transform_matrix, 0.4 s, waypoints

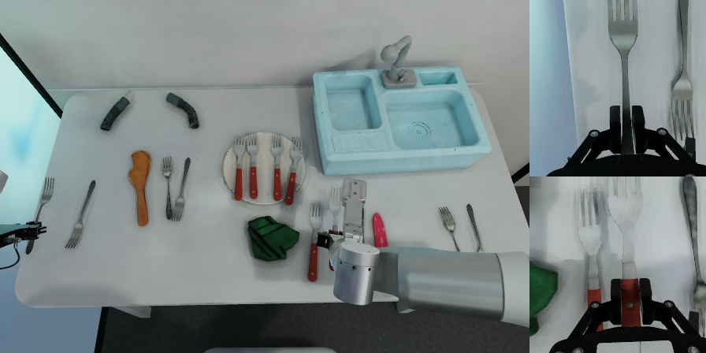R 400 -139 73, 52 -6 -85, -12 -99 -1, 14. L 410 527 70, 52 -2 -85, -3 -100 1, 9. Camera 145 8 851, 45 1 -89, 2 -100 0
right matrix: 0.845 -0.122 0.520 0.400 -0.107 -0.993 -0.058 -0.139 0.524 -0.007 -0.852 0.073; gripper: 0.014
left matrix: 0.851 -0.025 0.524 0.410 -0.018 -1.000 -0.020 0.527 0.525 0.008 -0.851 0.070; gripper: 0.009

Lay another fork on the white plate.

right matrix: 0.850 -0.027 0.527 0.501 -0.025 -1.000 -0.011 -0.037 0.527 -0.003 -0.850 0.072; gripper: 0.000
left matrix: 0.851 -0.025 0.524 0.412 -0.018 -1.000 -0.019 0.519 0.524 0.007 -0.851 0.070; gripper: 0.000
